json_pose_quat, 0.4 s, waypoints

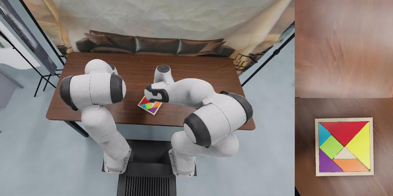R 349 -41 193, 0 0 -100, 87 -49 0, 78. L 390 273 118, 0 1 -100, 96 28 0, 77. Camera -190 37 1125, 48 0 -88, 4 -100 2
{"right": {"position": [0.349, -0.041, 0.193], "rotation": [0.001, 0.863, 0.505, 0.002], "gripper": 0.078}, "left": {"position": [0.390, 0.273, 0.118], "rotation": [0.002, -0.601, -0.799, -0.003], "gripper": 0.077}}

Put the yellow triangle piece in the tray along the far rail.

{"done": true}
